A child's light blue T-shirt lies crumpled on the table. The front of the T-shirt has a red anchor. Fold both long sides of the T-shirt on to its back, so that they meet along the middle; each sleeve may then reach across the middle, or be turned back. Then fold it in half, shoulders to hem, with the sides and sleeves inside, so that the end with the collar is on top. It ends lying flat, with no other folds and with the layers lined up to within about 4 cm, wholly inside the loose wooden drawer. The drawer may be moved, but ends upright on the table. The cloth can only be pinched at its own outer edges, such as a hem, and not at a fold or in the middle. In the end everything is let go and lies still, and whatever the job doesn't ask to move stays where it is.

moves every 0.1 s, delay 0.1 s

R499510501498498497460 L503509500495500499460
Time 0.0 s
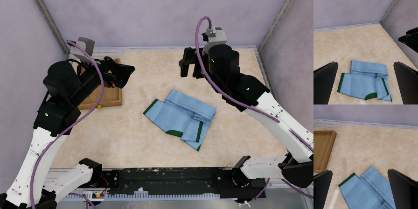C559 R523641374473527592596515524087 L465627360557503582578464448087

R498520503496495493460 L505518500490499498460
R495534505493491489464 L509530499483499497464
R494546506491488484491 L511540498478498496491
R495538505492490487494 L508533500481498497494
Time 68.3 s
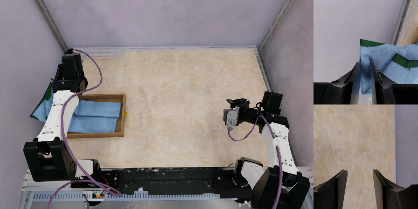C559 R565698360432546556503425566039 L387674376428543555562575522013

L534515512503502506490
L536516511502501506490
L538518510502500506490
L539521508502499505490
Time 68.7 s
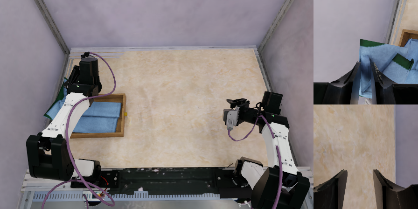C559 R565698360432546556503425566039 L398678380430538561559578519013

L538524505502498505490
L533522504502498505490
L532526502502498505490
L530528500502497505490
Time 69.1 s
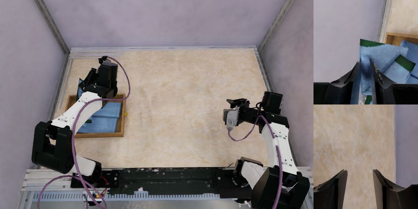C559 R565698360432546556503425566039 L411685383431535564556581517012

L526526500502497505490
L526528499502497505490
L524528498502497505490
L522525498502497505490
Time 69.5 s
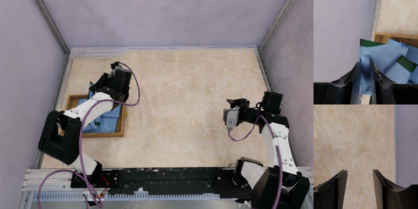C559 R565698360432546556503425566039 L420693383431532565554583516012

L518525497502497505490
L513522497502497505490
L510519496503496505490
L508517497502497505490
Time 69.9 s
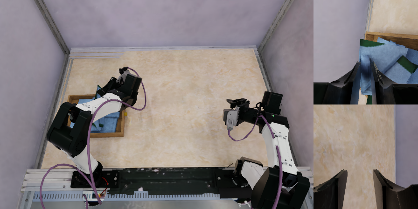C559 R565698360432546556503425566039 L425700384430530565551584516012

L507514497502497504490
L505512496501497504490
L505511496501497504490
L505511496501498504490
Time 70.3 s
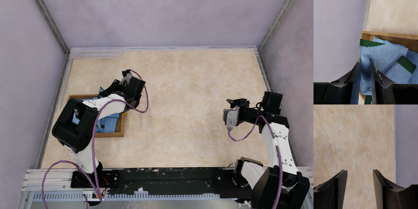C559 R565698360432546556503425566039 L427704384429529565550585517012

L505511497501498504490
L504510497501498504490
L503508496500498504490
L502506496500498504490
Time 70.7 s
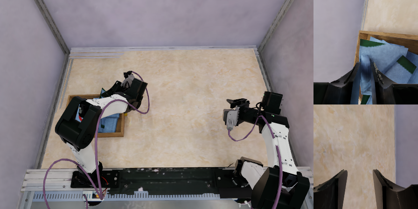C559 R565698360432546556503425566039 L429706384429528565550585518012

L501504496500498504490
L501503496500498504490
L501503496500499504490
L501503496499499504490
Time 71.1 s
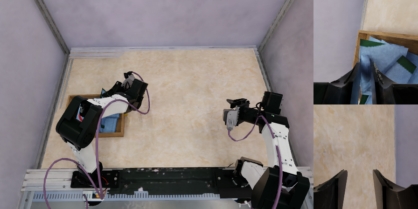C559 R565698360432546556503425566039 L429707384429527565550585519012

L501503496499499504490
L500502497499499503490
L499501497
L498499498
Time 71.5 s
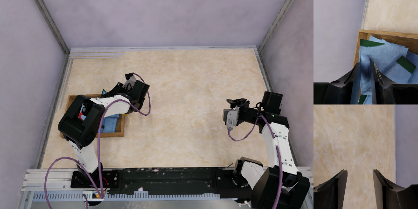C559 R565698360432546556503425566039 L429708383428525564547586519012

L499499499
hold
hold
hold
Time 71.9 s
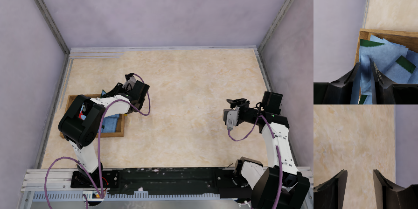C559 R565698360432546556503425566039 L429708383427525564546587519012

hold
hold
L505503502500499499490
L510508503500498499490
L514511504501497499490
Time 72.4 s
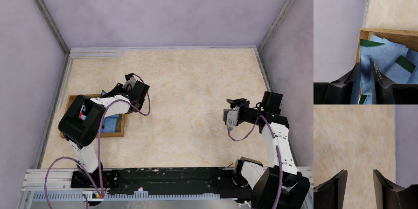C559 R565698360432546556503425566039 L429708383427525563546587518012

L517512505501497499490
L511507503502497499490
L506502502502498499490
L501498501503498499514
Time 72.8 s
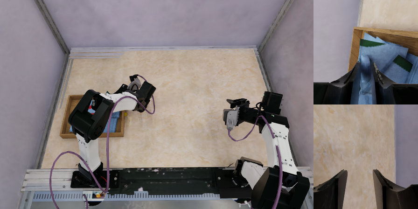C559 R565698360432546556503425566039 L433713384426526561545587518012

L501496502503499499514
L502496503503499499513
L502496503
L502496503
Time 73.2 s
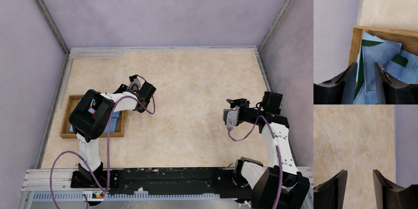C559 R565698360432546556503425566039 L433713383425526561546587519025

L501497502
hold
L500492500
L501484500
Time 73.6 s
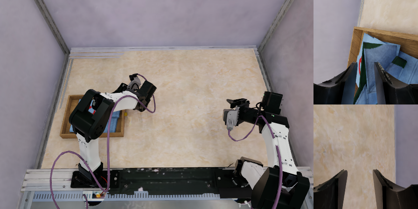C559 R565698360432546556503425566039 L434712384425525561546586521025

L502470499500500495500
L502458498500500490500
L503449495501500483500
L504447493500501476500
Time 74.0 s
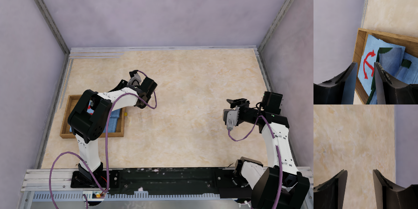C559 R565698360432546556503425566039 L435704385425527561548585522025

L503457491498501476500
L502470489496501478500
L500488490494501485500
L498500491493501490500
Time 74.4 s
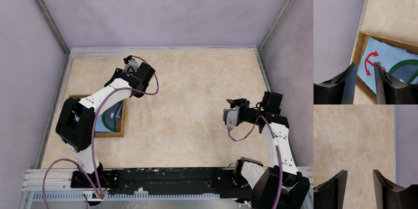C559 R565698360432546556503425566039 L437689385432538563564573525025

L498504493495501493500
L499503495497501494500
L499501497498501495500
L498500497499500495500
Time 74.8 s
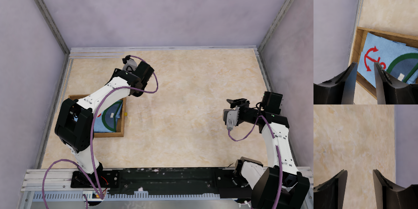C559 R565698360432546556503425566039 L437689383433543561566572521025

L498499498499500496500
L498498498500500497500
hold
hold
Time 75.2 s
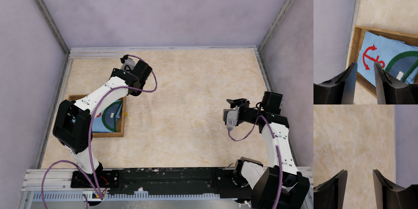C559 R565698360432546556503425566039 L436689382435546561569570521025

hold
hold
hold
hold
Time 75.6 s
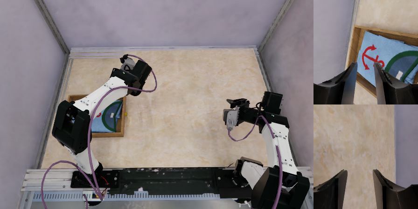C559 R565698360432546556503425566039 L436689382436546561569569521025

hold
hold
hold
hold
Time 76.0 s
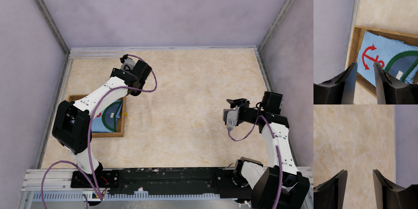C559 R565698360432546556503425566039 L436689382436546561569569521025

hold
hold
hold
hold
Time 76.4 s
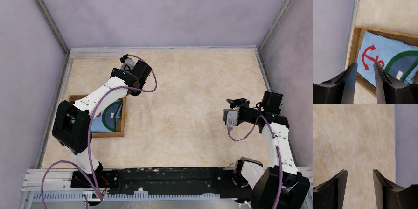C559 R565698360432546556503425566039 L436689382436546561569569521025

hold
hold
hold
hold
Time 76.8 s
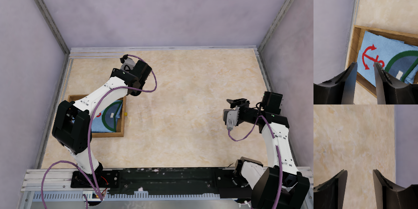C559 R565698360432546556503425566039 L436689382436546561569569521025

done
